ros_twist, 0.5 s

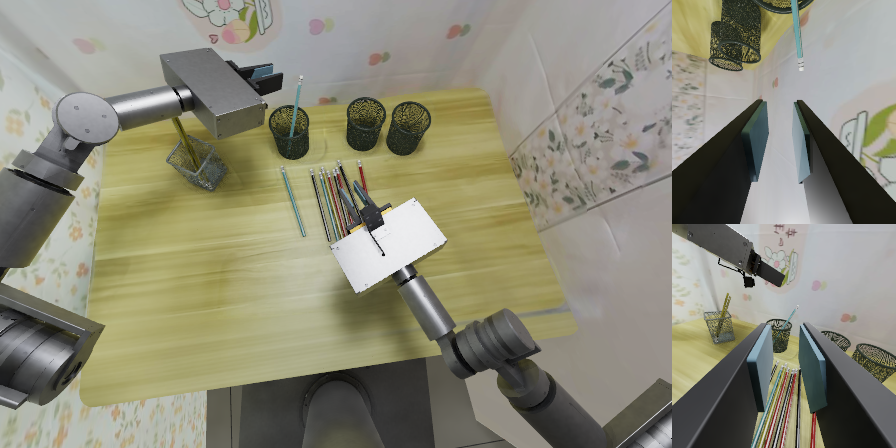R 445 -18 186, 88 45 -14, 47 -87 13, 19. L 653 120 221, 59 -73 -35, 76 64 -6, 19. Camera 251 28 640, 30 -4 -95, -2 -100 3

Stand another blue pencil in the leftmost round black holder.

right_twist: {linear: {x: -0.054, y: -0.102, z: -0.057}, angular: {x: -0.01, y: -0.03, z: -0.09}}
right_gripper: {position: 0.019}
left_twist: {linear: {x: 0.000, y: 0.000, z: 0.000}, angular: {x: 0.00, y: 0.00, z: 0.00}}
left_gripper: {position: 0.019}
